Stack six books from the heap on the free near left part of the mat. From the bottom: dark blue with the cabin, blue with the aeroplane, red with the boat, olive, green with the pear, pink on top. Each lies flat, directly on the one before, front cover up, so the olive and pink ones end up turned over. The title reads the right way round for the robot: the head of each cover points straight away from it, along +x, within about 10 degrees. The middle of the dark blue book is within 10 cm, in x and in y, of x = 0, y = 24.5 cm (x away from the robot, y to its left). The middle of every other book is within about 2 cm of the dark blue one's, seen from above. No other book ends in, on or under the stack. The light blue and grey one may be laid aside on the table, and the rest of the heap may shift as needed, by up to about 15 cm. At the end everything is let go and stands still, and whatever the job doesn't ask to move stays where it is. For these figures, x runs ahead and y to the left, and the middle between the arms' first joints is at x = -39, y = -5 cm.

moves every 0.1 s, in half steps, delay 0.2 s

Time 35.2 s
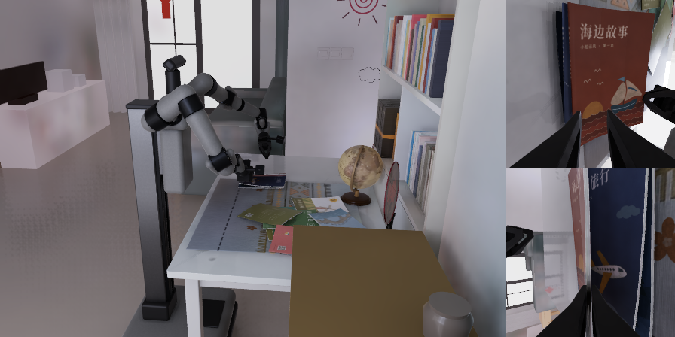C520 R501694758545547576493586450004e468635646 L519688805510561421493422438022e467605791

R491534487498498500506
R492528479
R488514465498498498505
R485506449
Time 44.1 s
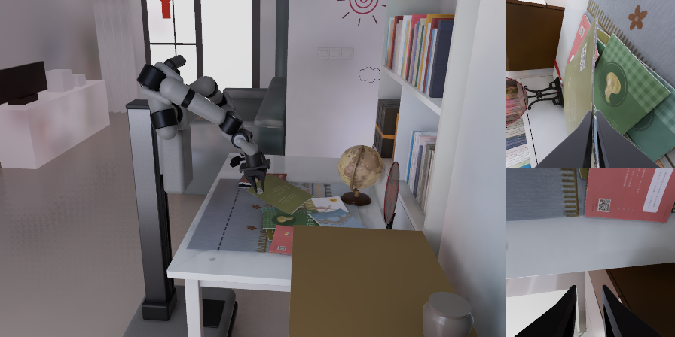C520 R506650602518598498598481489021e420555607 L511667687525552418482586548004e458605794

L550428533550534442497
L541454546559532449497
L542460552561530451497
L539466562561528453497
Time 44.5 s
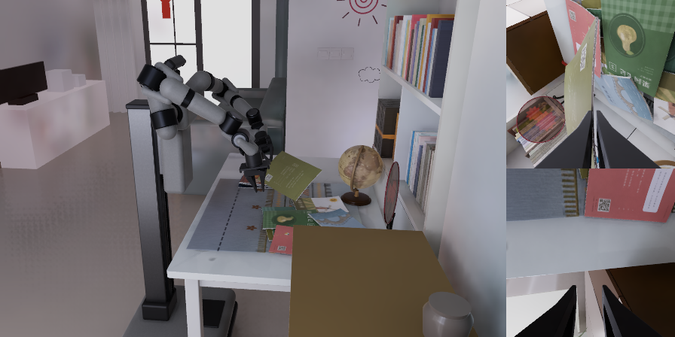C520 R506650602518598498598481489021e420555607 L520654692528565429522567571004e460593794

L536472569564528457497e497438488
L530476577566528463497e497440486
L531474587571526464497
L522478592571526468497
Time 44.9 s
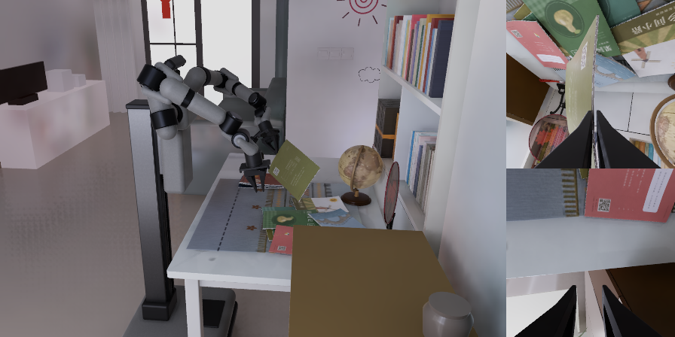C520 R506650602518598498598481489021e420555607 L528648707541582460556513582004e460581792

L514480595571526472497
L505482602574524478497
L500480609576524482497
L488484618577524488497
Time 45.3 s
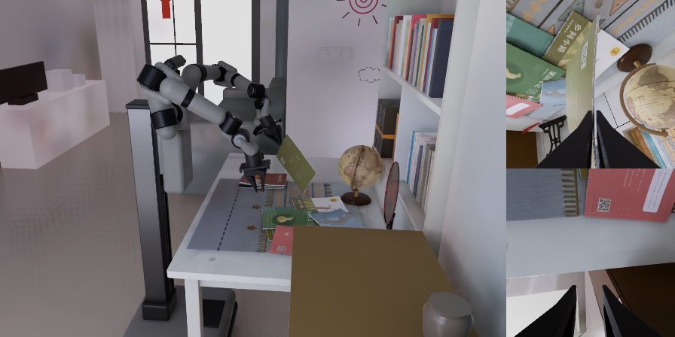C520 R506650602518598498598481489021e420555607 L532644725552585491566466567004e459575791

L477490623576522494497e475470495
L457512627571518502497e463456490
L452514632567514503497
L446526616553512502497
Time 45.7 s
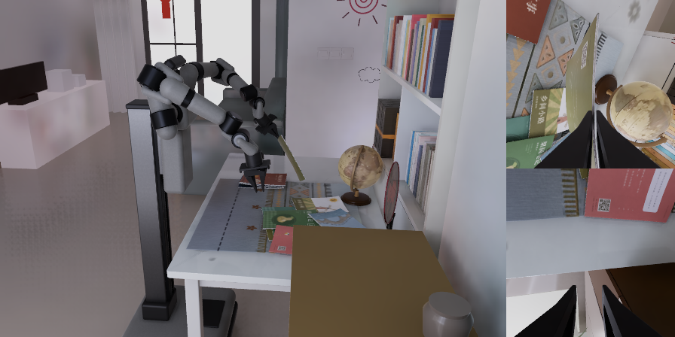C520 R506650602518598498598481489021e420555607 L528644747560576525571435526004e457570789

L442536595542516501497e471434455
L442538559528514497497e486472479
L441542530513508495497
L427556516504502496497
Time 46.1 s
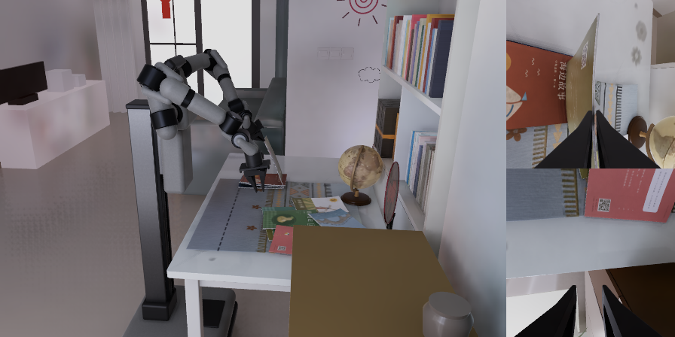C520 R506650602518598498598481489021e420555607 L512655772560565546576435495004e450560784

L409572512500498498497
L405582518498494500497e512540519
L413586515498494502497e520546514
L433580511498496500497
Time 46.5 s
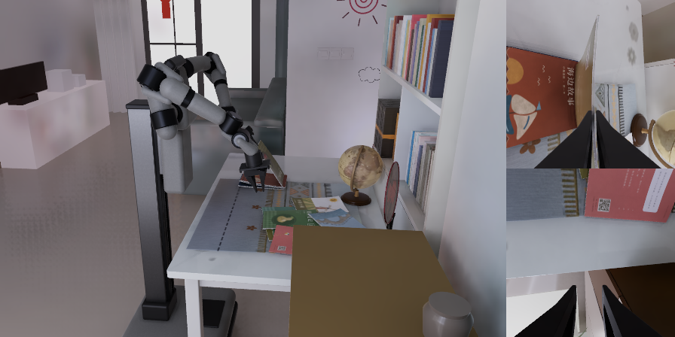C520 R506650602518598498598481489021e420555607 L504663772567559545569429491004e450564786

L445576512498498500497
L453574513500498498500
L457576511500498498500
L457572511500498500500e515568512
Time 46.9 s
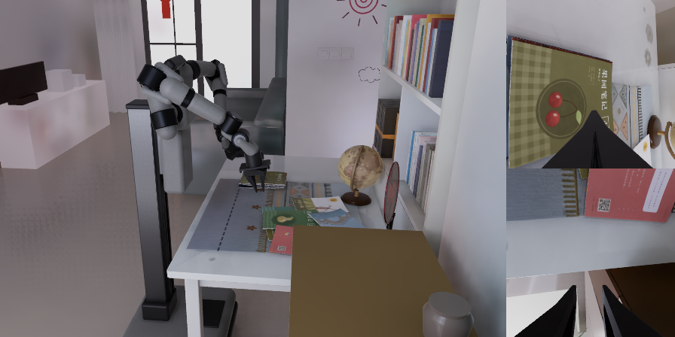C520 R506650602518598498598481489021e420555607 L492678774569557545567426492000e455574788

L500500500500500500500
L500500500
L502500504
L485516506
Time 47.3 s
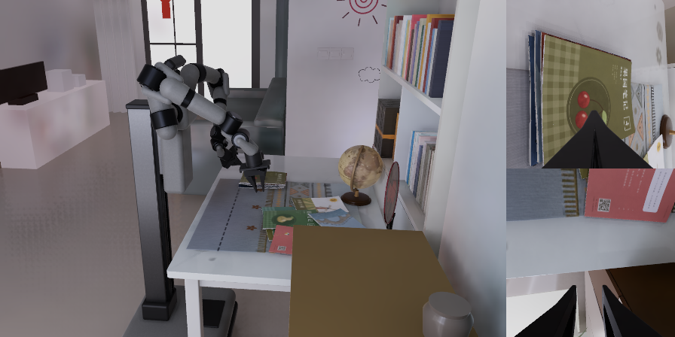C520 R506650602518598498598481489021e420555607 L490684774569556545566425492000e458582789

L490506503
L492504505
L492504505
L498504498492482503514
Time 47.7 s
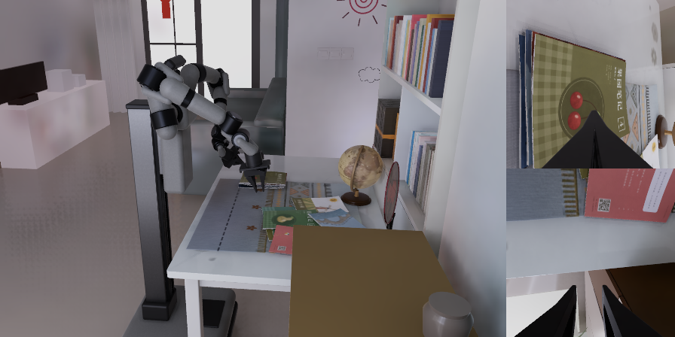C520 R506650602518598498598481489021e420555607 L490685774570556545566425492000e458582790

L503504490484466504506
L516502478474446501505
L516502478470434501500
L514504476468428503505
L514504480468428503505
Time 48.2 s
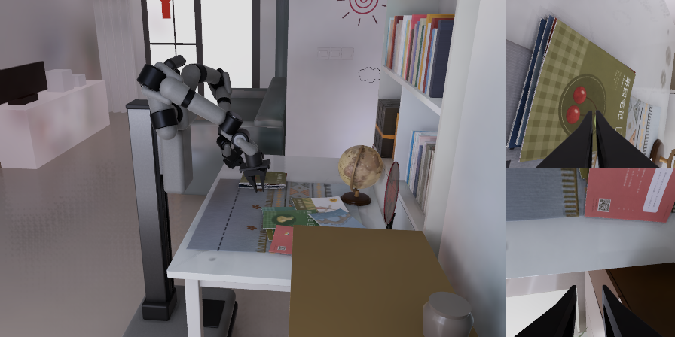C520 R506650602518598498598481489021e420555607 L491686770554565554566428521003e459582790

L516504478468428501506
L514504476468426503500
L511506475466426506500
L515506472466428504500
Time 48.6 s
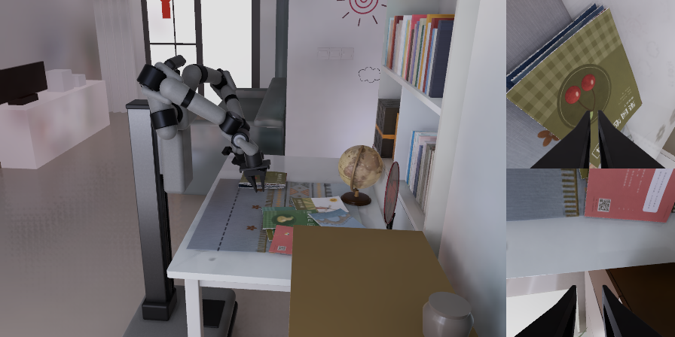C520 R506650602518598498598481489021e420555607 L495687764524579557544439566007e461583790

L515506472466428506500
L517506472466426506500
L521504470469426507505
L523504467471426509505
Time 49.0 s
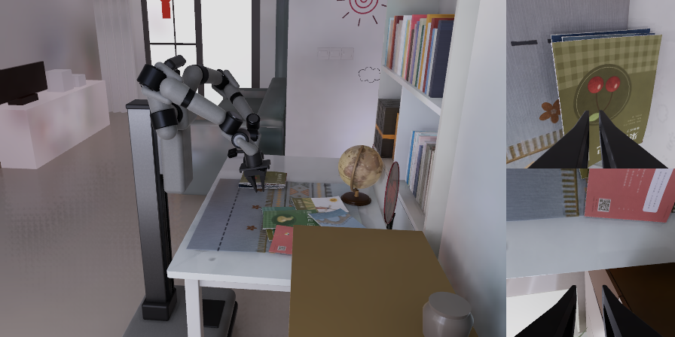C520 R506650602518598498598481489021e420555607 L498687757495591541504459591008e462583790

L526504465473424509500
L528504463473426509500
L530504461473426513500
L532504458473426515500
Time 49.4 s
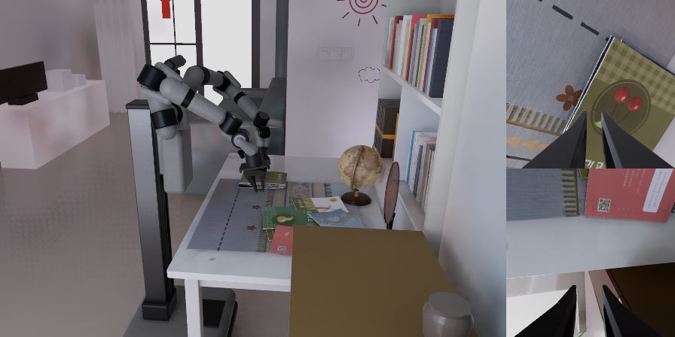C520 R506650602518598498598481489021e420555607 L503687750474595514457475587013e462585790

L535504454473426515500
L535504452473426515500
L539504456476426517500
L539504456476426521500
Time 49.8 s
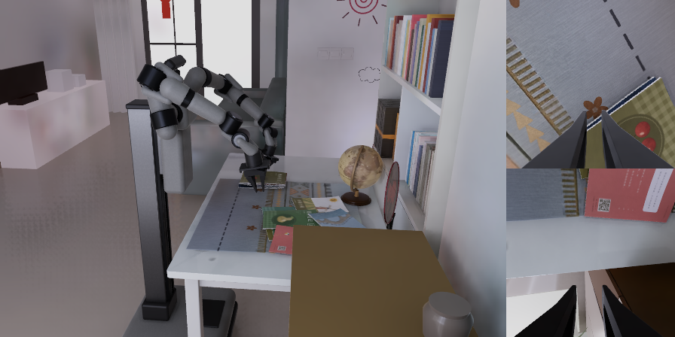C520 R506650602518598498598481489021e420555607 L511687740465590475416482551013e464590790

L541504455476428523500
L539504454478428524500
L541506455481430526500
L541508455481430528500
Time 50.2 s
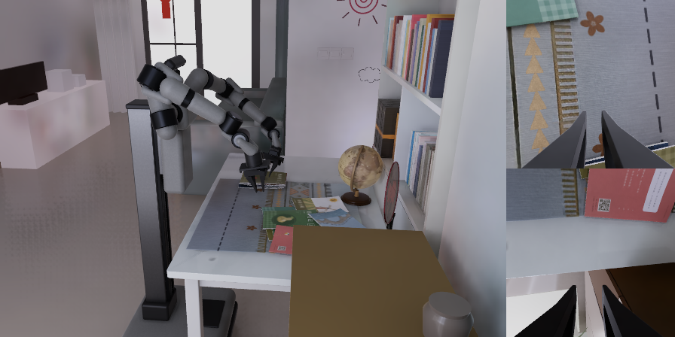C520 R506650602518598498598481489021e420555607 L518687732471580448404474512013e465594790

L544508457481432532500
L540510458482432534500
L542512457482434536500
L540512458480436538500
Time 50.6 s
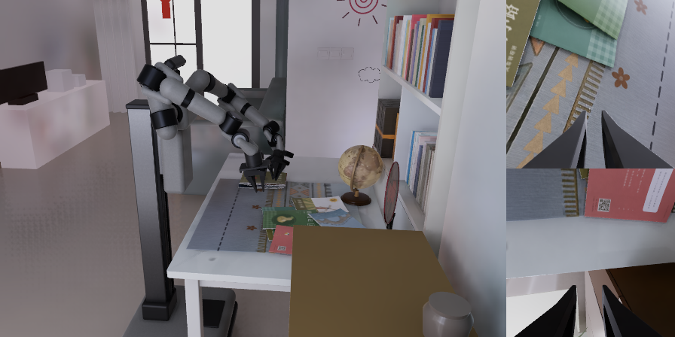C520 R506650602518598498598481489021e420555607 L527688723487567427417452472013e468601788

L541516453482434538500
L539520450484434540500
L528540425489442543500
L522556405493446545500e515586450
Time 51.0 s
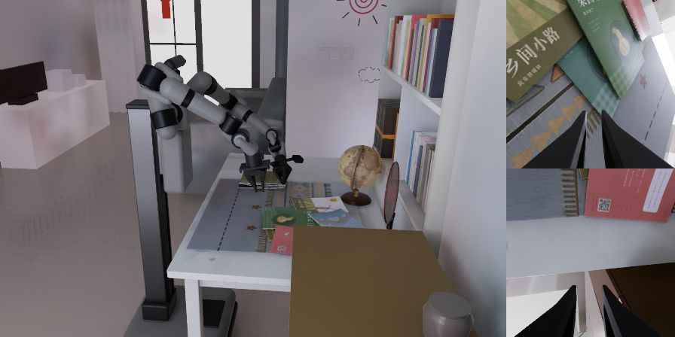C520 R506650602518598498598481489021e420555607 L536689714508555417453428448013e470610785

L510554404494462537500e513580448
L497546420495474529500
L502526466500486514500
L505508493502494504500
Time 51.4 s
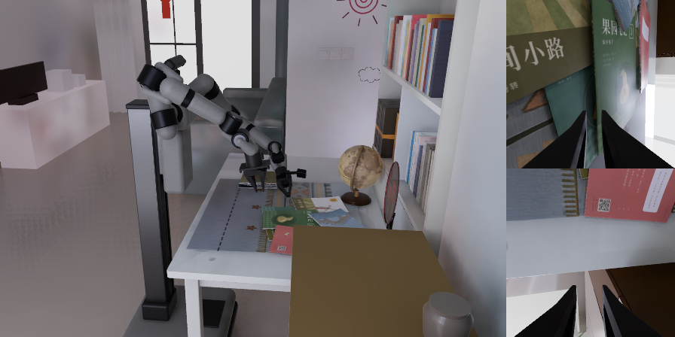C520 R506650602518598498598481489021e420555607 L539698697520554419493418443013e473623777

L509500509
L507502509
L507500507
L507500507
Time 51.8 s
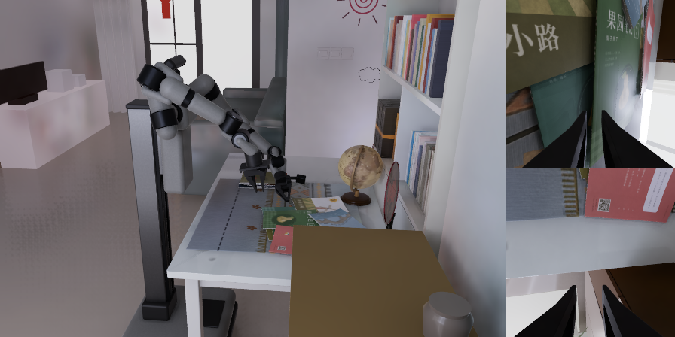C520 R506650602518598498598481489021e420555607 L538701693520555419499417444013e473626774

L507500507
L505500506
L502500504
hold
